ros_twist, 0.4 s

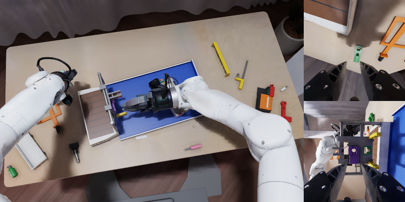R 440 67 142, -4 100 -1, 0 -1 -100, 38. L 612 303 88, 52 7 -85, -39 90 -17, 31. Camera 172 15 999, 31 -4 -95, -14 -99 0

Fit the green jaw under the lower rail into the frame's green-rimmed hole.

right_twist: {linear: {x: 0.000, y: 0.000, z: 0.000}, angular: {x: 0.00, y: 0.00, z: 0.00}}
right_gripper: {position: 0.037}
left_twist: {linear: {x: 0.008, y: 0.006, z: -0.033}, angular: {x: 0.21, y: 0.00, z: -0.10}}
left_gripper: {position: 0.031}
